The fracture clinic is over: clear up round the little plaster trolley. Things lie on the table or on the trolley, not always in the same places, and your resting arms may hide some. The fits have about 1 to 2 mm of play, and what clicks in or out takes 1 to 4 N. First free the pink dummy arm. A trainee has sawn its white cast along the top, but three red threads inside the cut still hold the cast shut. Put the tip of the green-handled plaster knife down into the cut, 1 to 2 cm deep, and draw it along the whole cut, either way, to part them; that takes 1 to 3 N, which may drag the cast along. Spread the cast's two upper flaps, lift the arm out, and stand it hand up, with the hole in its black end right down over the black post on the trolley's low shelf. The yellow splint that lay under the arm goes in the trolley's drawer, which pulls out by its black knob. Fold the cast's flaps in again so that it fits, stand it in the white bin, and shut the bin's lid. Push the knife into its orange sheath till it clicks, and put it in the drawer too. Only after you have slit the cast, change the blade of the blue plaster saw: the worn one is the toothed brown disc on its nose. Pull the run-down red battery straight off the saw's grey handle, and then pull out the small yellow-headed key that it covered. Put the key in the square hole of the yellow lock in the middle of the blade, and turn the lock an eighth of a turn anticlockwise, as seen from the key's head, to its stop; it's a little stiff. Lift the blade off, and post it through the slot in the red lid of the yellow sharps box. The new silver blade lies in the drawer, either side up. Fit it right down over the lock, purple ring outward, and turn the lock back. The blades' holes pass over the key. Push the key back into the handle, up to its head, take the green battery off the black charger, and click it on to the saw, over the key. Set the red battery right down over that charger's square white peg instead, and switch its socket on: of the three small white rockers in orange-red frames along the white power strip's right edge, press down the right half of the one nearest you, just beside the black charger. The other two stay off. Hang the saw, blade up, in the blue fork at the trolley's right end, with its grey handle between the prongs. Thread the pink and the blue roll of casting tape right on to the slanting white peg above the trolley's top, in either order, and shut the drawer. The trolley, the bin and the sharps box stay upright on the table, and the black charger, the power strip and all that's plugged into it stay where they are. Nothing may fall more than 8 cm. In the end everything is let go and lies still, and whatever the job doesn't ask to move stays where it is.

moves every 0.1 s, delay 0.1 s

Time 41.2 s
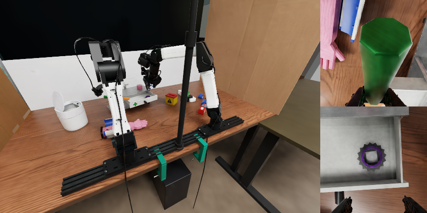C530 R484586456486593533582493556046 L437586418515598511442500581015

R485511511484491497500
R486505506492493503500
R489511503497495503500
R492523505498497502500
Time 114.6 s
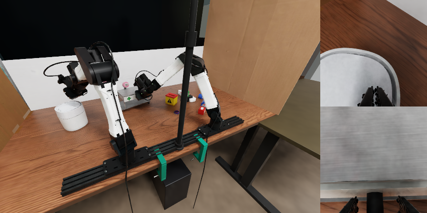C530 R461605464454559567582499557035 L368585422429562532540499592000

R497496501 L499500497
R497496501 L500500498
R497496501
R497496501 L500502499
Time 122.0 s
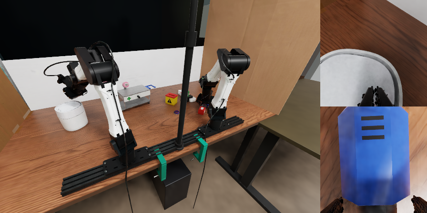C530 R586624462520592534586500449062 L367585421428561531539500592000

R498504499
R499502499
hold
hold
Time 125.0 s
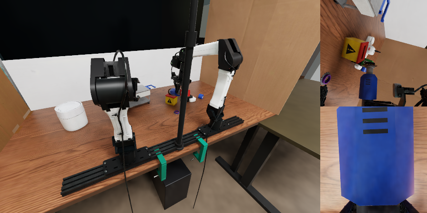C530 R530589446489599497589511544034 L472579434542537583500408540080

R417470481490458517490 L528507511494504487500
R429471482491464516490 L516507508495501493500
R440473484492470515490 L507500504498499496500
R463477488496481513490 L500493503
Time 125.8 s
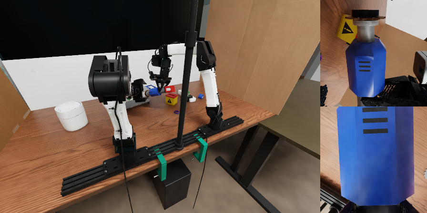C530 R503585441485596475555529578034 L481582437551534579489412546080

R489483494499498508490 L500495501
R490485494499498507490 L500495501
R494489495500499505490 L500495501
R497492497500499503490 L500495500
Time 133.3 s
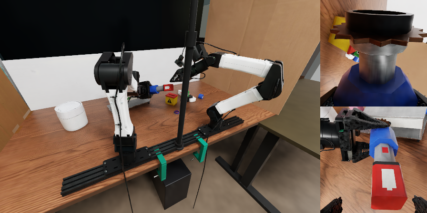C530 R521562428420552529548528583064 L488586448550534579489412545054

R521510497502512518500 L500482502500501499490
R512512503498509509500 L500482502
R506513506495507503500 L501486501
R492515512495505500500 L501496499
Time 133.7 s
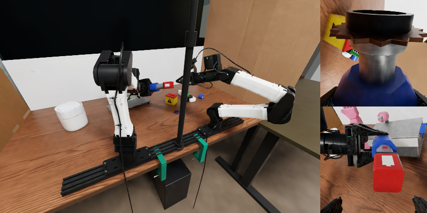C530 R527561424413531539548532582064 L489581449551533579489411545054

R481519516496504499500 L501503498
R484522514495504497500 L500503498
R492524510493504495500 L500503498
R499516508495505497500 L500503499
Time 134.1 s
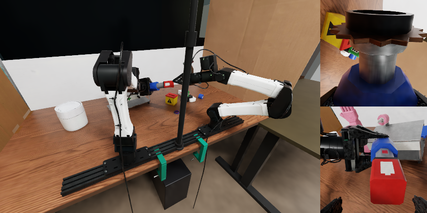C530 R523562427413530539548533581064 L489581449552533579489411545054

R499513506496504498500
R499513505496503498500
R499513505497503498500 L500502499
R499511504497502499500
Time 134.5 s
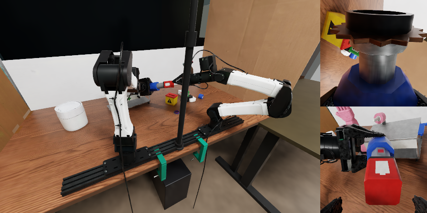C530 R523564428414531541550533580064 L489581449552533579489411545054

R499507502
R499503501
hold
hold
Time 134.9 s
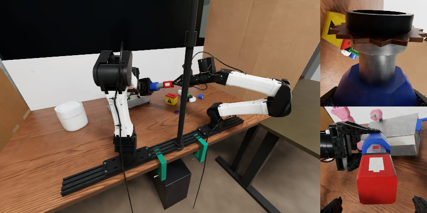C530 R523566429415533542552535578064 L489581449552533579489411545054

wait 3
R490504505502500500500
R481508509503500501500
R479513511
R482514512
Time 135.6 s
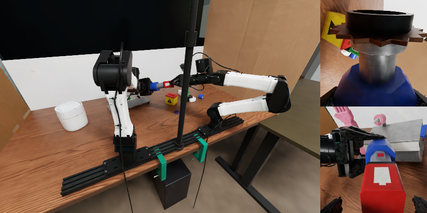C530 R518566430414530541550534580064 L489581449552533579489411545054

R490507508
R497503504
hold
R501497501
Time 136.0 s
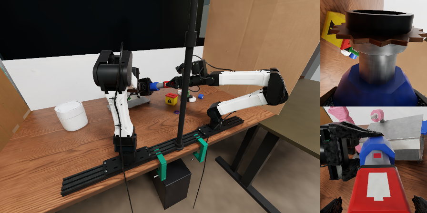C530 R514570433415532542551533579064 L489581449552533579489411545054

R501497500
R501497500
R501497500
R501498500
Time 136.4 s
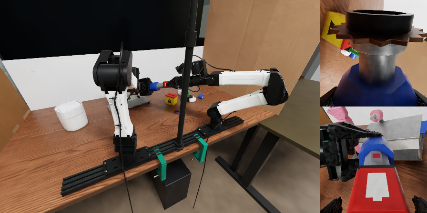C530 R514570433415532542552533579064 L489581449552533579489411545054

R500499500500500501464
R500499500500500501464
R500499500500500500482
R500500500500500500488
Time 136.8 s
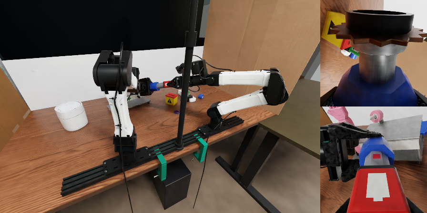C530 R514569433415532542552533579040 L489581449552533579489411545054

R500500500500500500488
R500500500500500500488
R503497497501502500490
R505494494501503500490
R509490490502506499490
R512486489502508499490 L497500502
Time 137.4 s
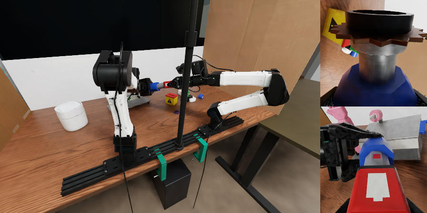C530 R515569431416532544553533578040 L490581448554533577489412546054

R516482489502508500490 L494499504501497501490
R519478490503507501490 L489498507501494501490
R521477490503505502490 L487499508500493501490
R522475491502504503490 L492498506501495501490
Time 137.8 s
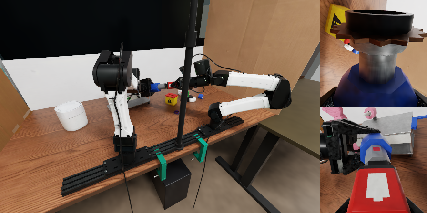C530 R521568426420535548558530575040 L490582448553534577490412546054

R516476498502504504490 L502497502
R508477501502503505490 L506496500501503500490
R503483502502502504490 L507497499501504499490
R502485501501501503490 L506497499501504499490
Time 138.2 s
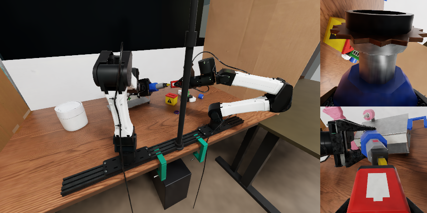C530 R525566424421534550560530574040 L487582449549535580488412545054

R502485500501501503490 L506497499501503499490
R502485500501501503490 L505497499
R501488500501500503490 L503498500
R501494500 L502498500
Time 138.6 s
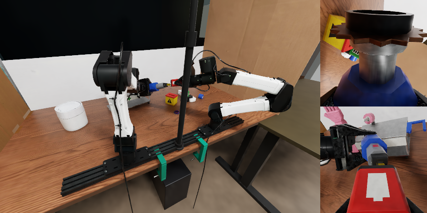C530 R525563424421532551560530574040 L488582449550534579488412545054

R501497500
R500498499
hold
hold
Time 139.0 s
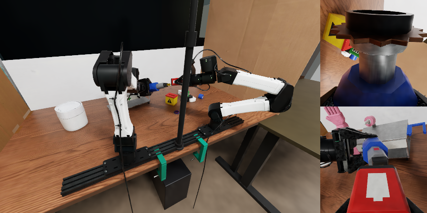C530 R525562424420531551560531574040 L488581449551534579488412545054

hold
hold
hold
R508512509498505491490
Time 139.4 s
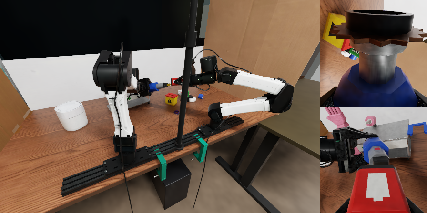C530 R525562424420531551559531574040 L488581449551534579488412545054

R515525518495509483490
R521536527491512475490
R523543530488512471490
R524546529484511471490
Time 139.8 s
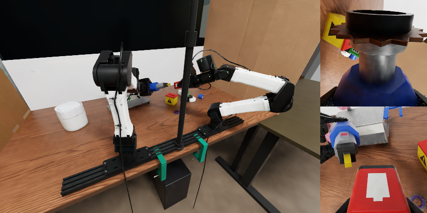C530 R532571431436551557574523563040 L488581449551533579488411545054

R524546528482510472490
R524545528479509475490
R524544528478509477490
R525545528475509480490
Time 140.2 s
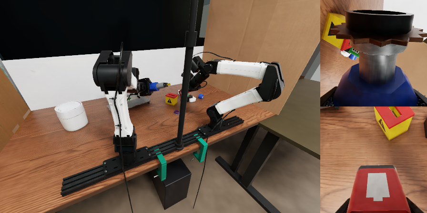C530 R541587442467580550589509545040 L488581449551533579488411545054

R525546527473509481490
R526547526471510484490
R525546526469510487490
R522539521474509491490
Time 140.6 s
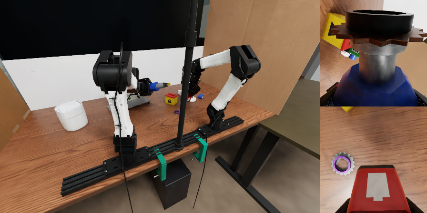C530 R551603453493597522596500528040 L488581449551533579488411545054

R516532516479506494490
R508517507488502498490
R503509501493500499490
R500519497497498500490
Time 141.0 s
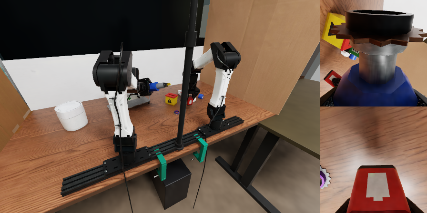C530 R556611459501600503598499519040 L488581449551533579488411545054

R498534497498498500490
R500539493496498499490
R504537483492498497490
R503526484493498498490
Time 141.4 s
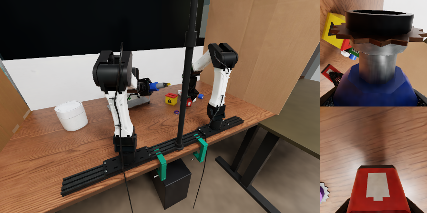C530 R555618462500600505598500519040 L488581449551533579488411545054

R503520486495498498490
R503516486495498498490
R503515486495498498490
R503514486495498498490
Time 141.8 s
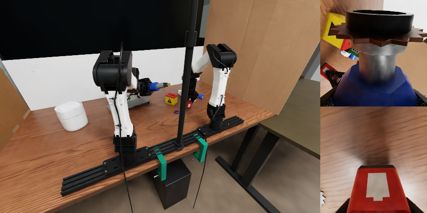C530 R555620462500600504598500519040 L488581449551533579488411545054

R503514486495498498490
R503514486495498498490
R503514486495498498490
R502510489496498499490
R500505494
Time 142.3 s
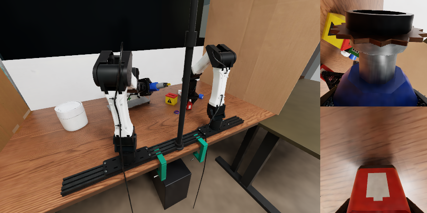C530 R556623459501600501598499519040 L488581449551533579488411545054

R499502497
R499501498
hold
hold
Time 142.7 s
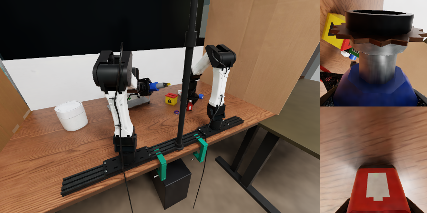C530 R556623458501600500598499520040 L488581449551533579488411545054

hold
R499500500500500500531
R499500500500500500531
R500500500500500500520
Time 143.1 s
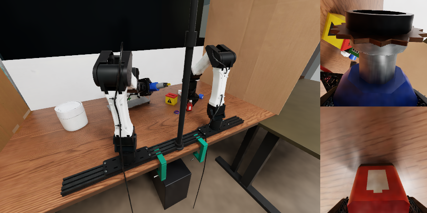C530 R556623458501600500598499520060 L488581449551533579488411545054

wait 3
R499486506503500501500
R498472512505501502500
R497454506504500502500
R496439502504499502500
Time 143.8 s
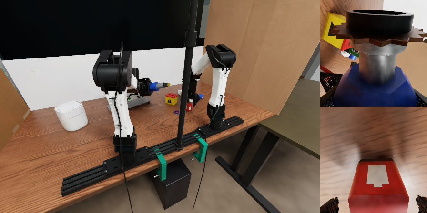C530 R556621457502600498598499520070 L488581449551533579488411545054

R485435493516495510500
R474438487527491518500
R468442474530488524500
R467449468529487526500
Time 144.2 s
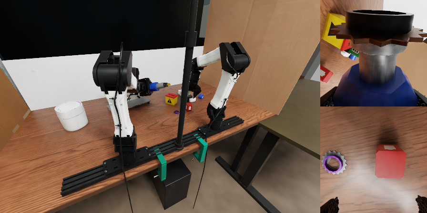C530 R551601454490598516596506527070 L488581449551533579488411545054

R467455466525486527466
R467457465523485527466
R467457466521485528483
R467458465520484529500
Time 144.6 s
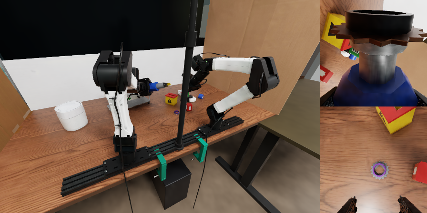C530 R540585443456579542584520549037 L488581449551533579488411545054

R469458465518483530500
R470459464516483530500
R476467469512485525500
R482477475507488519500
